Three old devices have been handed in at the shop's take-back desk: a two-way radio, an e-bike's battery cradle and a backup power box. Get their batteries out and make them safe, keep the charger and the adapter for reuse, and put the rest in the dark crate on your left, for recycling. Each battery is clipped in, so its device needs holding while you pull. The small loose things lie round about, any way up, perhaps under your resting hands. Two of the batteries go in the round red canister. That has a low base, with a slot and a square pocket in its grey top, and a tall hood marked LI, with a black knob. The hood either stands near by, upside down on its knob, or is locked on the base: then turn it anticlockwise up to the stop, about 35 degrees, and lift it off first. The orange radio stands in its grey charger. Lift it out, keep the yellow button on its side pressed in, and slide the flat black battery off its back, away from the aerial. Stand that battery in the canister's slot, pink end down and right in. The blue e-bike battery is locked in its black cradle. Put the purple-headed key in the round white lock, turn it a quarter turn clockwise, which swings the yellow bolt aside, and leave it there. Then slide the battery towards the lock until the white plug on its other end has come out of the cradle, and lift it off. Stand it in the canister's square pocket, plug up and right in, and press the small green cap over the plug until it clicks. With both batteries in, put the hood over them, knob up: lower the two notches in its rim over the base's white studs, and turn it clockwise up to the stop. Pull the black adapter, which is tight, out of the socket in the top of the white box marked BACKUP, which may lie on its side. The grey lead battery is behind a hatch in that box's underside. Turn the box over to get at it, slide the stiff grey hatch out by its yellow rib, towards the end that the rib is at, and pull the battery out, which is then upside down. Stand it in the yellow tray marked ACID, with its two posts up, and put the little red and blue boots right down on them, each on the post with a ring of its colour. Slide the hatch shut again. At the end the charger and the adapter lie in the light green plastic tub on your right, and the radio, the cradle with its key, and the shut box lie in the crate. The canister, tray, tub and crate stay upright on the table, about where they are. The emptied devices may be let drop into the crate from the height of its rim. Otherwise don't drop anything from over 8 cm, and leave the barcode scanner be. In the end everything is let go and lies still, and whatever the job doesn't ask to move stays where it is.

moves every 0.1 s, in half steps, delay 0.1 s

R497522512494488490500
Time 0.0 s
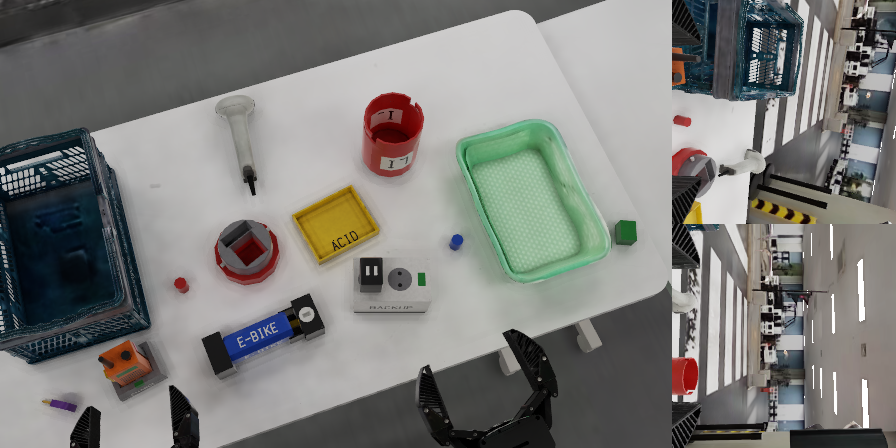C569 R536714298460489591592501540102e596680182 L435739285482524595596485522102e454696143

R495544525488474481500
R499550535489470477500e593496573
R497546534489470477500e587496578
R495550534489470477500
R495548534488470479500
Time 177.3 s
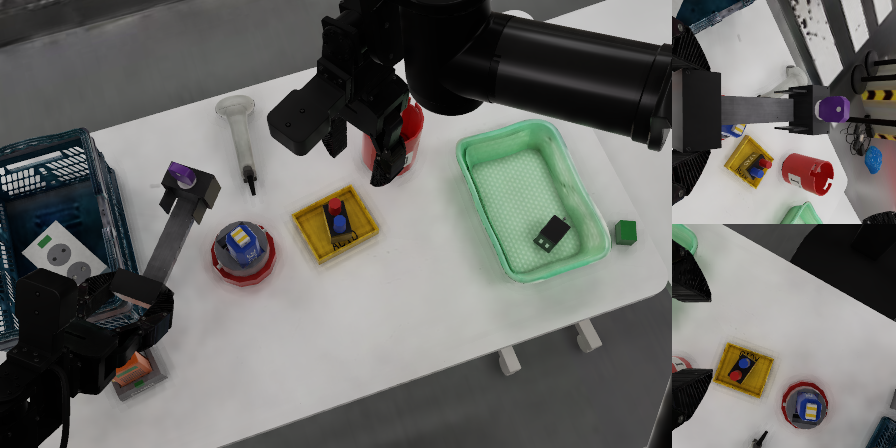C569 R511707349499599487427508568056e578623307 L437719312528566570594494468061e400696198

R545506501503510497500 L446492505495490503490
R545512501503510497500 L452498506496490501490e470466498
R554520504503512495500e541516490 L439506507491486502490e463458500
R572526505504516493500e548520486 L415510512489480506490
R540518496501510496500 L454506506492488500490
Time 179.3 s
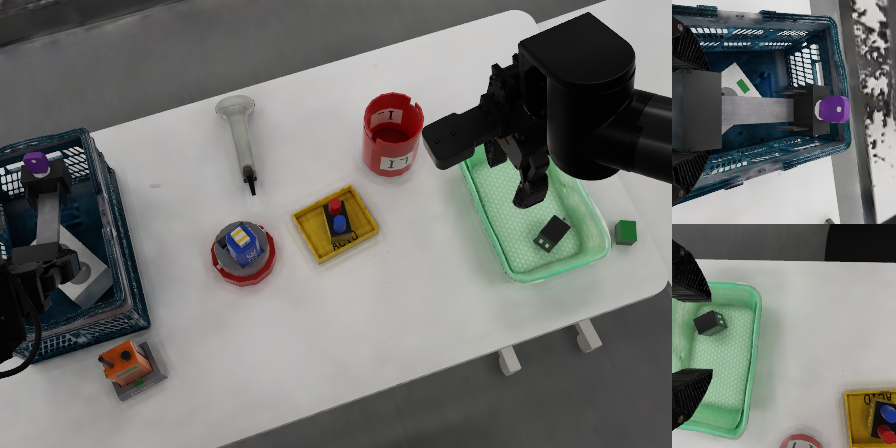C569 R562730353510599496462507592056e606633296 L398744328488583555598502518061e396688217

R545524499501510496500 L500542498
R545524501501510496500 L501540496
R553530503503512495500 L500546498
R571540501504518493500e522528484 L503560495
R545526499501510496500e515522489 L506542493
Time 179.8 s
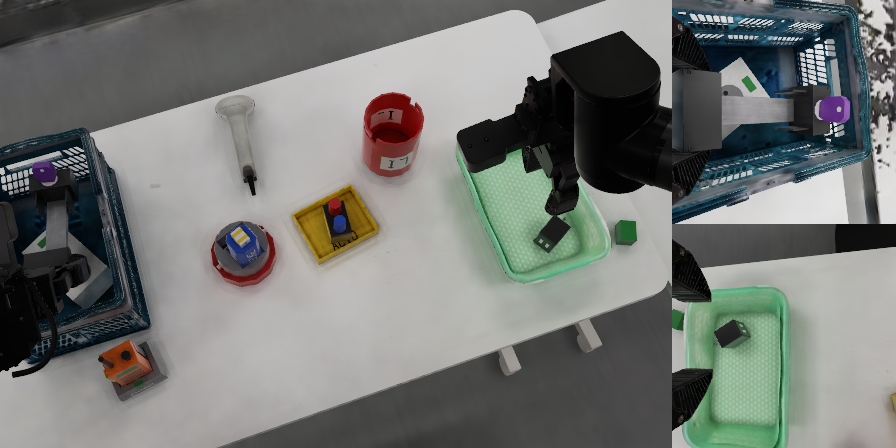C569 R576737354515599498473506596056e610637293 L398754329488583554598502520061e398690217

R541524499500510498500 L501526494
R550528505503512497500 L500520498
R567540502504516493500 L501524496
R545528499501510494500 L501518494
R543528499501510496500 L501510496498500500514
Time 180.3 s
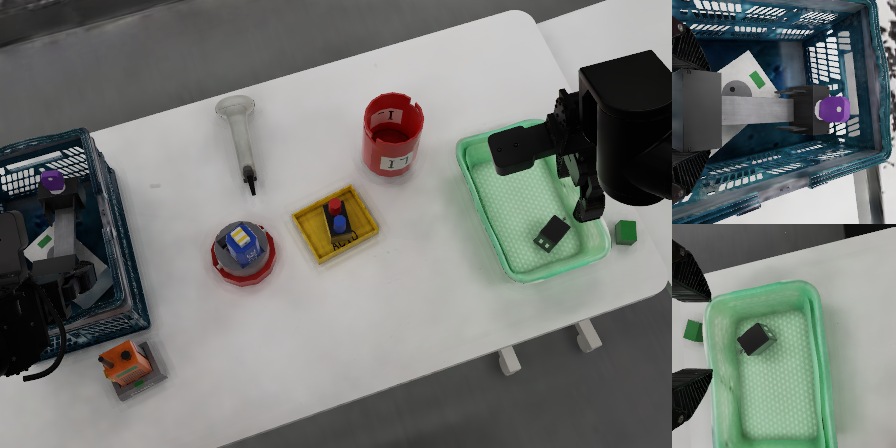C569 R588744355518598498482505598056e612641291 L398759328488583554598502520061e399691217

R553534503503512497500 L501506496498500500514
R567542500501516494500 L501504496500500500512
R544528497501510496500 L499506496498500502506
R541528499501510496500 L501496486
R551536503503512497500 L505482478
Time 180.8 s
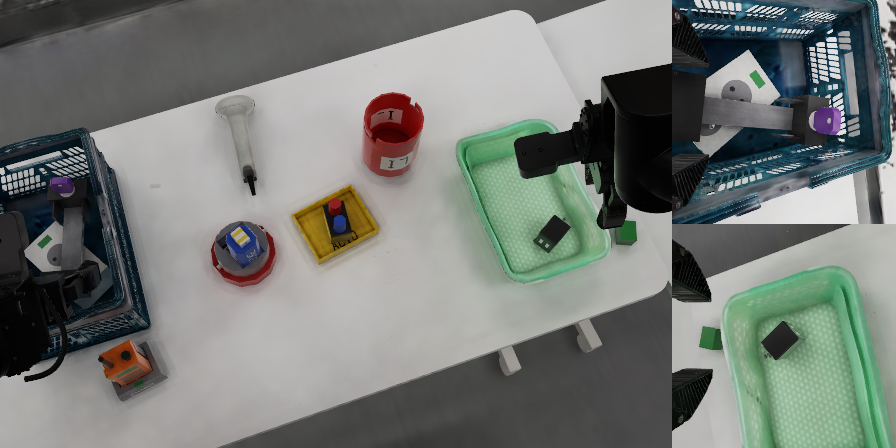C569 R599751356520598499492503600056e613644290 L399758328487584553598502520073e399692216

R565544502501514494500 L505472478
R539528500501508496500 L503484486
R535532501501508496500e495522503 L503484486
R540544503501510496500 L505478478
R549552500501512494500 L503474478
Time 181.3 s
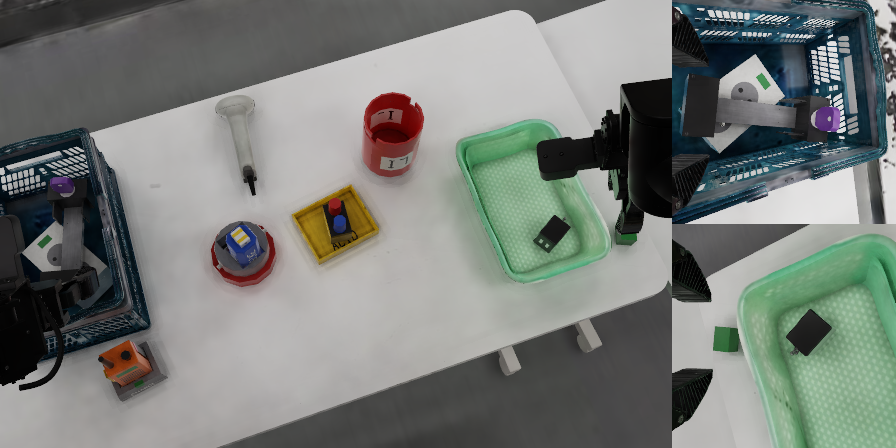C569 R611761357523597498501501600056e612648291 L400752324487584553598502520073e398691214

R533534501501508496500 L501484486
R516532499 L502496492
R508534502 L501502494
R508534500500502498500 L501502496
R508528500 L499502496
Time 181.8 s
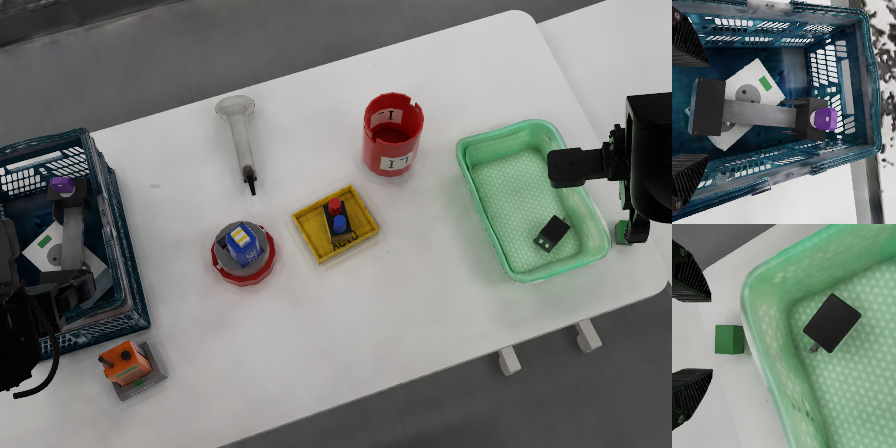C569 R616769357525597498505500600056e608652293 L400750322487583554598502520073e397691212

R504522499 L499502496
R502518498
R502516500
R502516500
R502516500500502500500
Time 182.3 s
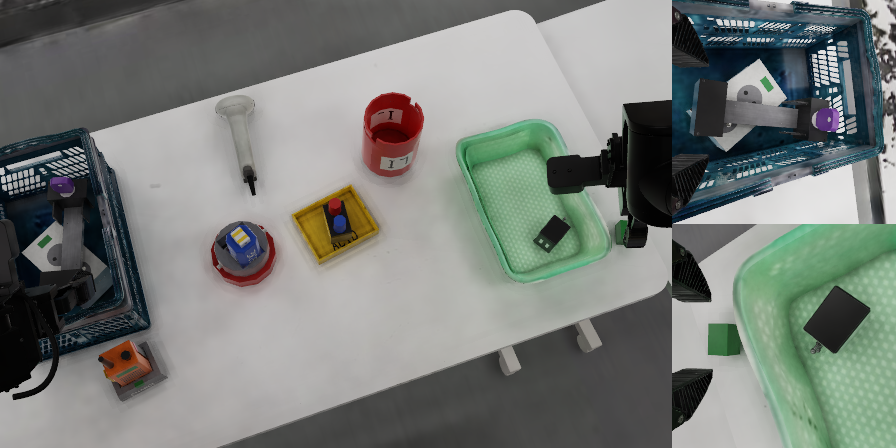C569 R618774357526597498506500600056e606655295 L400750322487584553598503520073e397690212

R502516500
R500510502
hold
hold
hold
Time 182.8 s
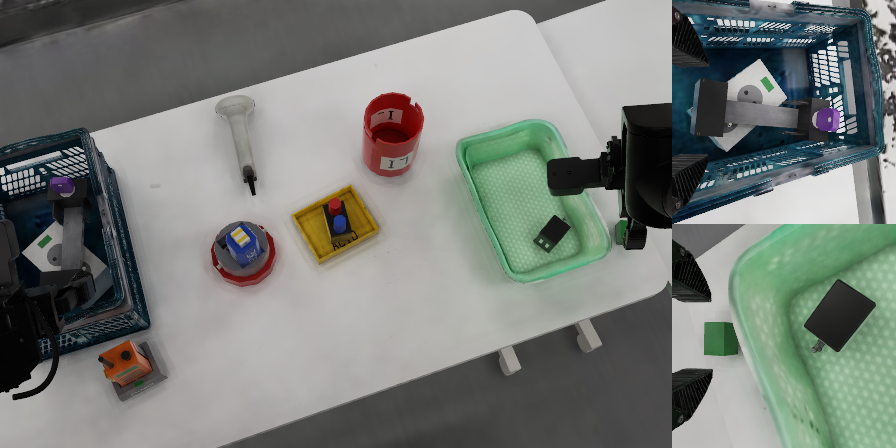C569 R618776357526597498507500600056e604658296 L400750322487584553598503520073e397690212

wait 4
R506520501
R510534502500502500500
R514538501
R512526503
R510520500
R508518500
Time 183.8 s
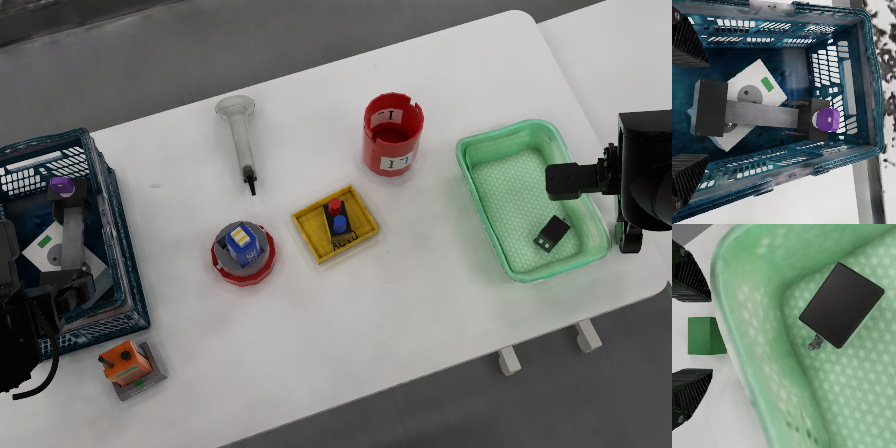C569 R620783358525597498507500600056e601663297 L400750322487584553598503520073e397690212

R506518499
R504516499
R504514499
R506514499
R506512499
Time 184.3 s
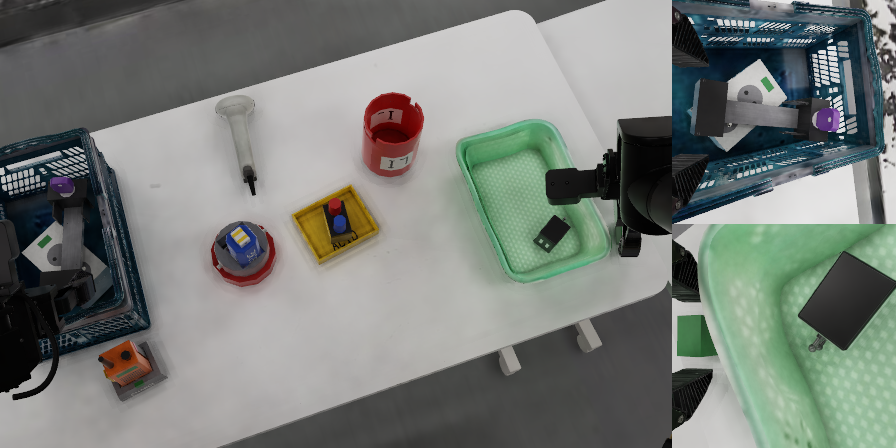C569 R621787357525597498507500600056e599666297 L400750322487584553598503520073e397690212

R504508499500502500460
R502502500500502500460
R500500502500500500460
R500500500500500500466
R500500498500500500466
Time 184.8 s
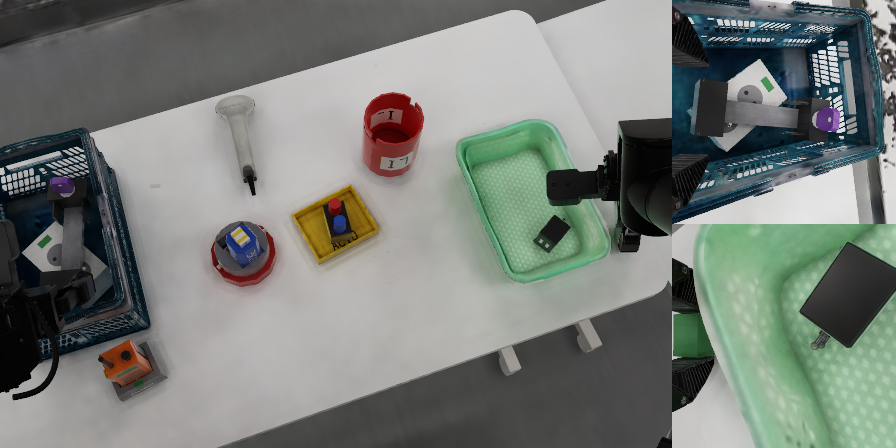C569 R621788358525597498508500600035e598667297 L400750322487584553598503520073e397690212

R500500498500500500466
hold
hold
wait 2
R500466500 L529476500506512510474
R500432500 L556450498510524519474
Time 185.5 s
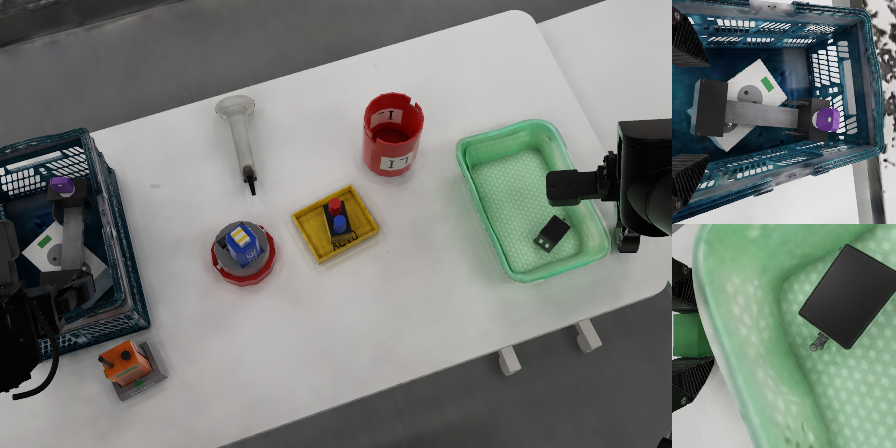C569 R621786357526597497508501600035e600664296 L401748322486583555598505518069e396690212

R495422505504490501490 L575440496511530523479
R483432504505478503490 L573440495513528525491
R480452500505472505490 L568446496511526523500
R480464500505470505490 L566452496510526521500
R484478497503476503490 L545464499507518516500
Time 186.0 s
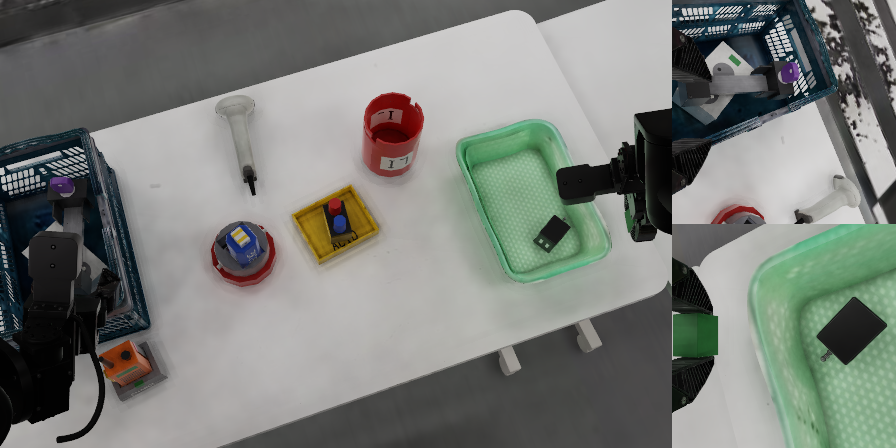C569 R619771357524597506490497599035e612653290 L418734321485574566597524496048e395689210

R484476499505476503490 L547464500509518516500
R482472500507470504490 L558460498510522519500
R486478499505476503490 L549468498507520514500
R484478499503476503490 L549470500507520514500e491482514
R482470498505468503490 L557466500510522521500e489480520
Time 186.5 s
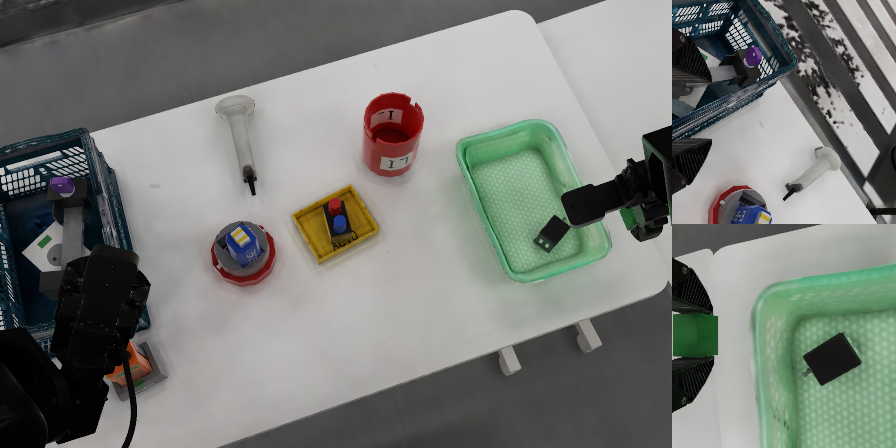C569 R615766357519597515467492594035e619649283 L428726320486567573591538483048e395688213

R488478497505478503490 L547474498509518514500
R486478497505478503490 L550476496507520514500
R482470500505466503490 L556472498510524521500
R488478499503478503490 L547478500507518514500
R487476501505478503490 L550482496507518514500e495480525
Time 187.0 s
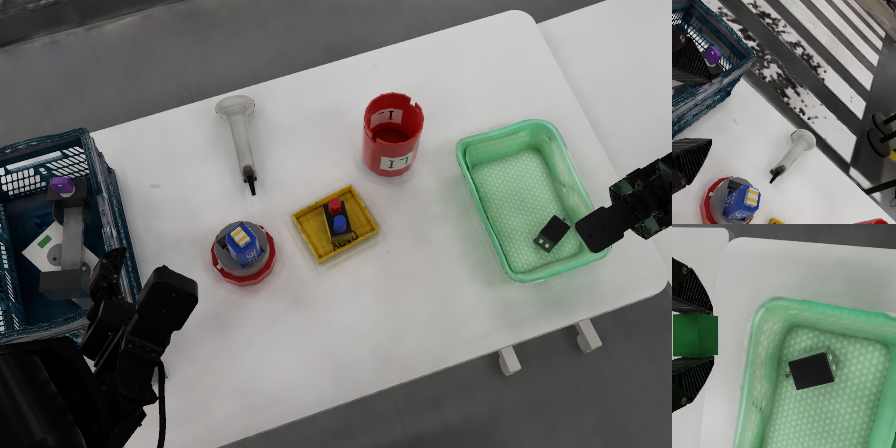C569 R612760356513597522447488584035e625648274 L441719320490559580580552471048e394685218

R481468502507468504490 L560474497510522521500e495474534
R482462500507464504490 L575472496511528525500
R477462503509462504490 L575474496513530525500
R475464503509462504490 L575478494511530523500
R478464499507462504490 L575484492511530523500
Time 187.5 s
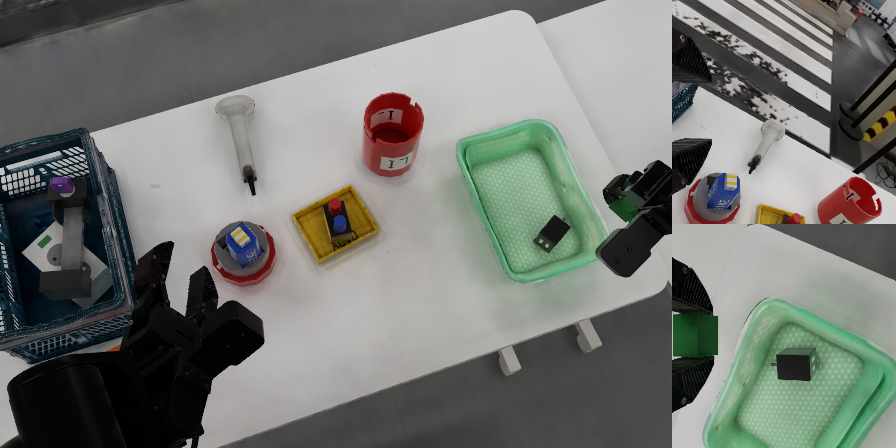C569 R607753354501595531423482561035e629648267 L456713319497550587560570462048e396681227

R473466500509462506490 L573484495511528523500e509464555
R475468501509464506490 L575490492509528524500e512458560
R476470499507464504490 L572488497513528525500
R474470498508464502490 L571494495513530525500
R472470498509464504490 L572502491509530524500
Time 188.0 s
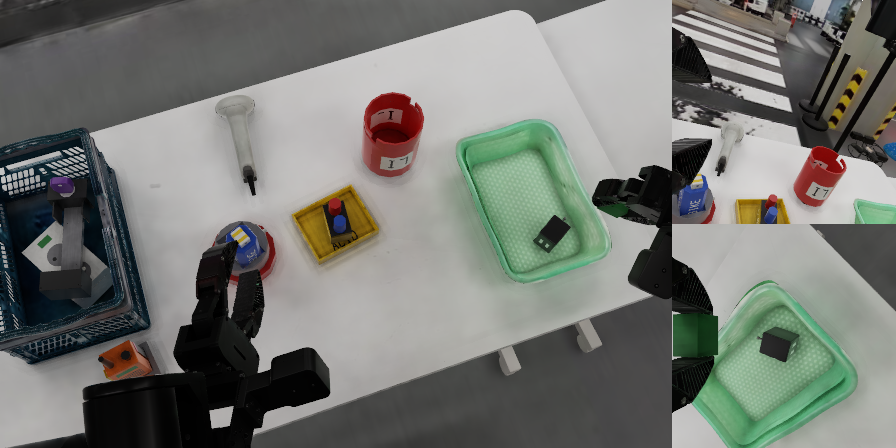C569 R600746353486593534408476530035e630647263 L474709318510540591534585459047e400673240

R468472495509462504490e500486500 L570502490511528527500
R468472495507462504490e499484504 L569506492511528527500e537448565
R469478491505462503490 L571512493511528525500e541440566
R469478493507462504490 L566512498513528525500
R470478496508464502490 L562516497511526525500
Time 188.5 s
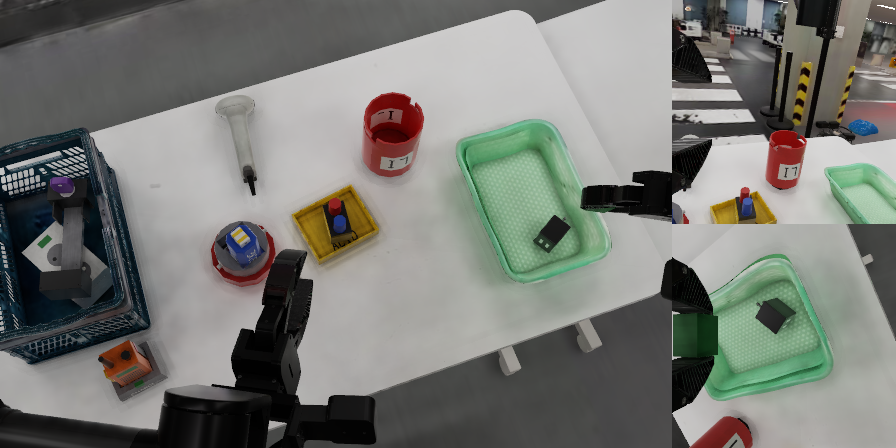C569 R592740351471590533404471495035e631645263 L493710316524534591505593464047e408664254

R478480499506478501490 L538512496507516516500
R481484502504482501490 L529510498505512513500
R482486498503480503490 L531508499505514513500e536460532
R482486500503482503490 L533508499505514513500e538456533
R485488501504486501490 L522504503506510511500
